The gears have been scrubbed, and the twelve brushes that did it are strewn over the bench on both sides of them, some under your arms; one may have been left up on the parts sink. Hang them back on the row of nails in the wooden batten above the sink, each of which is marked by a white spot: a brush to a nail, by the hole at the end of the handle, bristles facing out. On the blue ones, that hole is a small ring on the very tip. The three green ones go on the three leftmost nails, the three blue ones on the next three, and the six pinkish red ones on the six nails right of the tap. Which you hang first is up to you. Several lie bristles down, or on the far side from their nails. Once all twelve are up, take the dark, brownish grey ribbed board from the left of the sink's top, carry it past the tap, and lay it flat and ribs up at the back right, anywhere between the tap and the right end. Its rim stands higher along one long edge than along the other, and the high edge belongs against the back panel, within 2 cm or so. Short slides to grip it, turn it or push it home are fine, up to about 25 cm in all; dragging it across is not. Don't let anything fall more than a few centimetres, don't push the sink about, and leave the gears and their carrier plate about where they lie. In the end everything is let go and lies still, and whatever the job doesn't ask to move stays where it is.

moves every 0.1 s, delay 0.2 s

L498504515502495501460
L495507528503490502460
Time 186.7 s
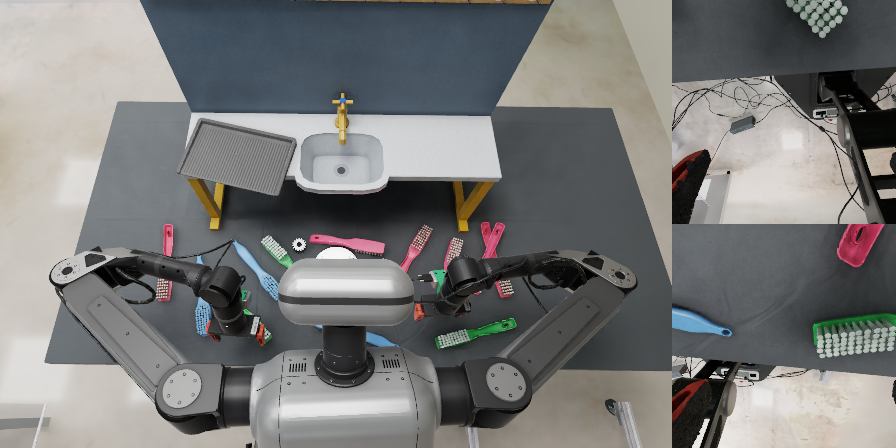C566 R568760301498599486599504511098 L447754284501595470600497493098

L492511547505484504469
L490513557506480505488
L489514562507479504500
L488514561507480504500
L488514562507480504500
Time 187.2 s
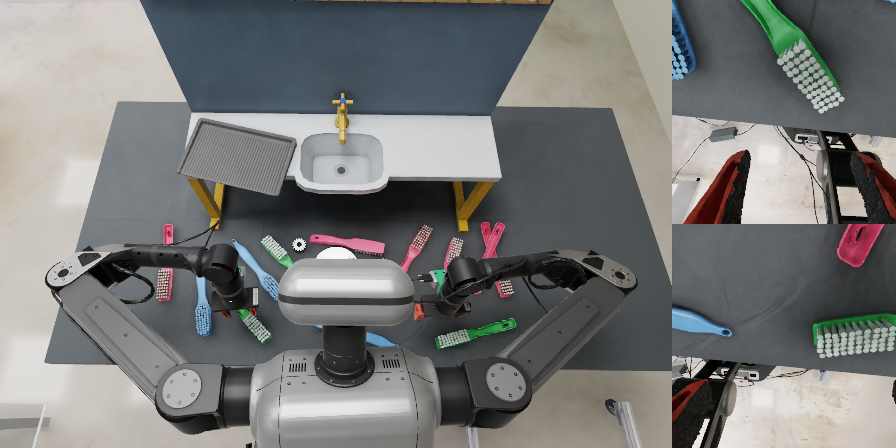C566 R568760301498599486599504511098 L445759303502597478599502516054

L489514562506480503500
L491514561506480502500
L490514561506481503500
L491514555506483503500
L494514549506485502500
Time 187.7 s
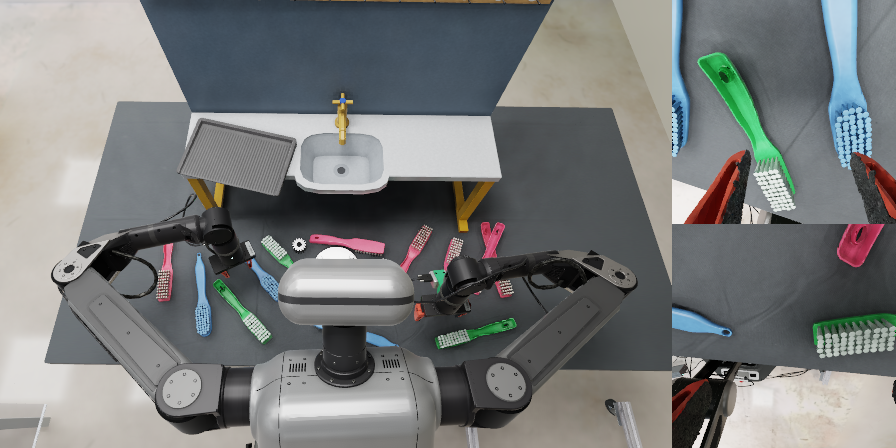C566 R568760301498599486599504511098 L439766334502599490586503550054

L495514537505490501500
L495514528505494501500
L498510512502497500500
L500505501
L501502498
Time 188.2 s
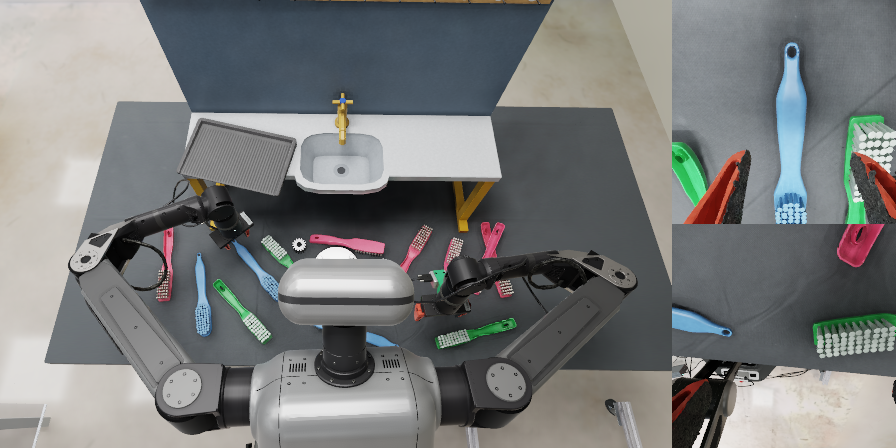C566 R568760301498599486599504511098 L436771355500600501575499566054

L500502497
L500502497
L501502497
L500501498
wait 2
L500511497
L500521496499499500500
L500531495
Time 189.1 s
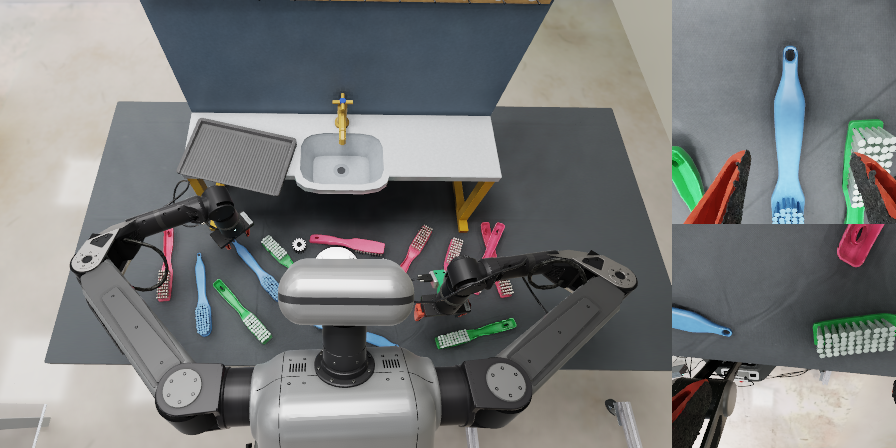C566 R568760301498599486599504511098 L436773356500600501574499567054

L500534497
L501533497
L501531498
L501523500
L501517501
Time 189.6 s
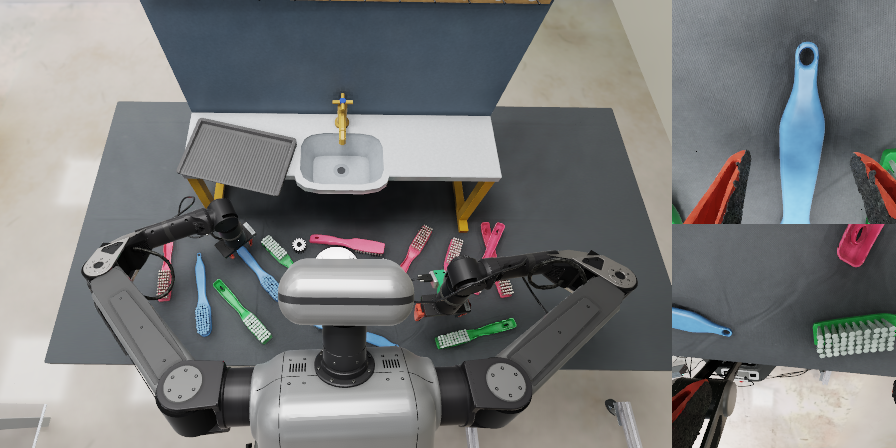C566 R568760301498599486599504511098 L436787354500600500573500568054

L501510502
L500507502
L500506501
L500506501
L500505500
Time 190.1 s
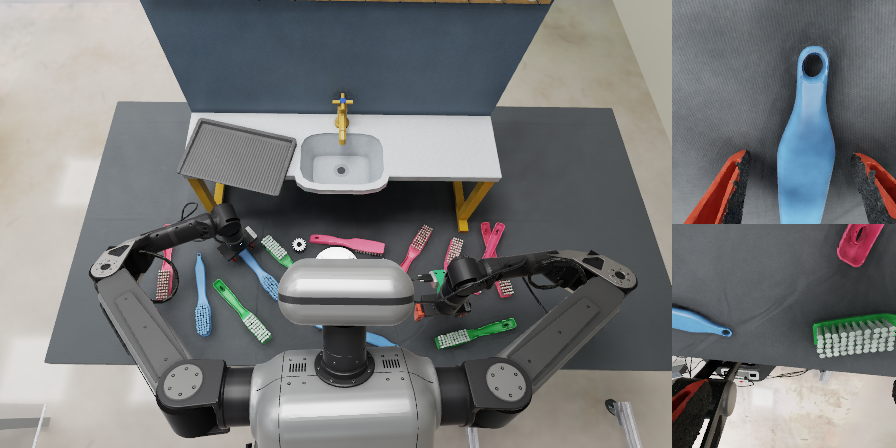C566 R568760301498599486599504511098 L436792354500600500574500568054

L500505500
L501505500
L500506500
L500506500
L500505500
L500503500
L501501500
L500501500501500500460
L500501500501500500460
L500502500500500500460
L501502500500500500476
L501501500500500500476
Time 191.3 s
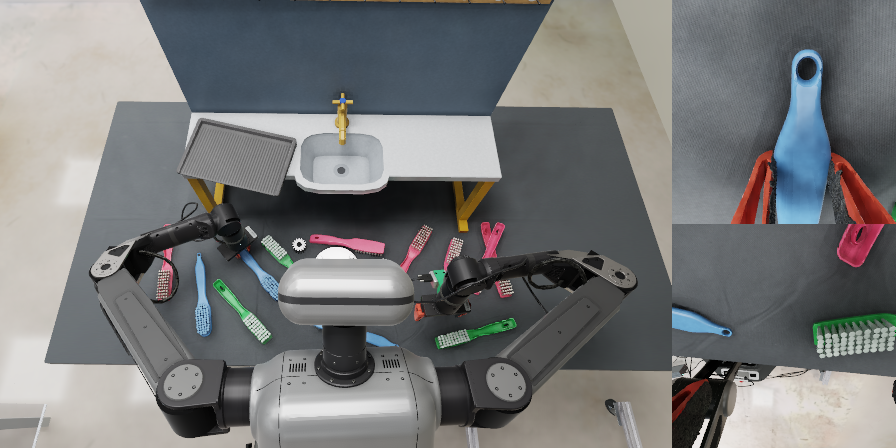C566 R568760301498599486599504511098 L436792354500600500573500568025

L501501500500500500476
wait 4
R490503500504493503467 L501493500
R479506500507487507467 L501485500
R464509497510478511479 L509472499502503499490
R456511495513473513500 L517462499503505498490
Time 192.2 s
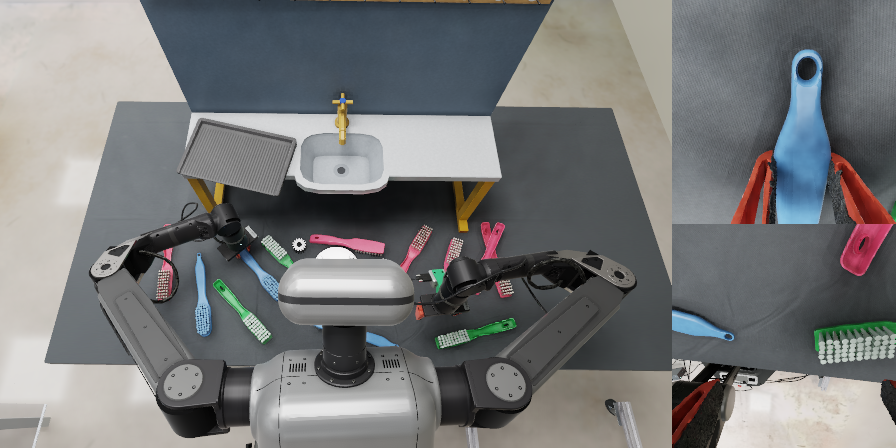C566 R566760302496599490599506515077 L436792353500600500573500568025

R450511492513471514500 L527454497508509498490
R450512490512471513500 L533452493511511499490
R449512490513471513500 L539449491514514498490
R448512488513472513500 L540446492516515498490
R448513486513473513500 L542444495518515497490
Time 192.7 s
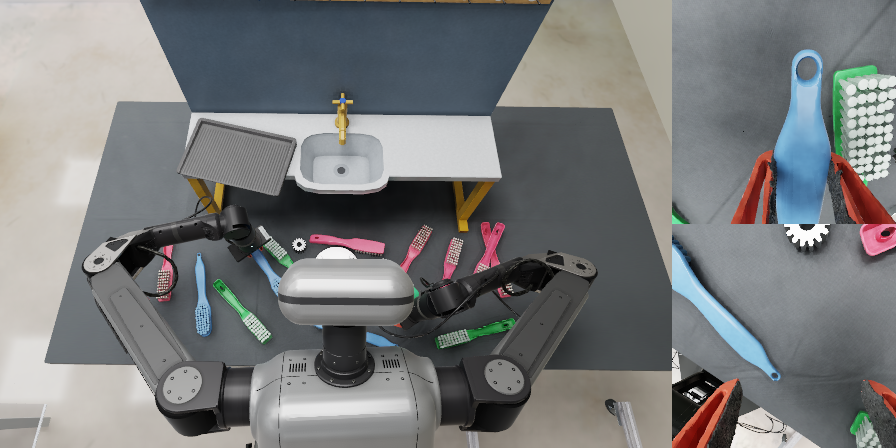C566 R546765303475596510579514560064 L450776349505599509581491558025

R448513486514474513500 L542443497520515496490
R452513487512477511500 L540441501521514497490
R456512486510480510500 L539440504521514498490
R462511489508485508500 L537438511521514499490
R468511491505490507500 L535437515520513500490
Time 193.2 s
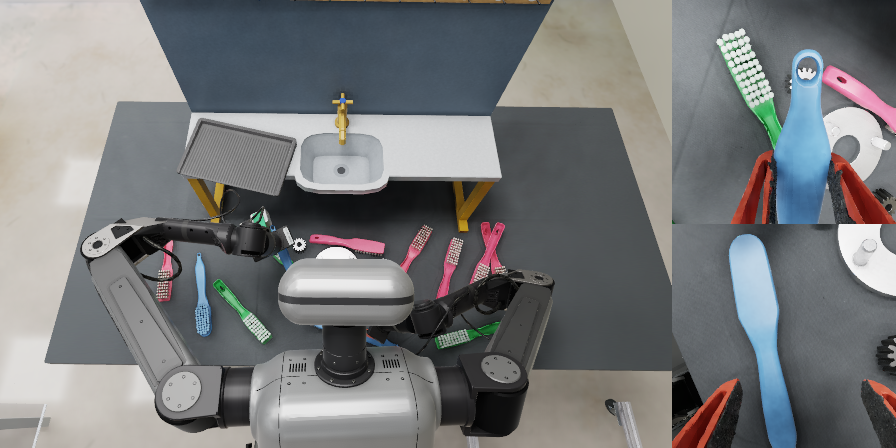C566 R523770301451585519541503591064 L470750346516592536590472532025

R481506493501495504500 L530436523520510502490
R493503495 L528436526520508504490
R498500498 L523436530519505505490
L520435533519504506490
L516435535519501507490
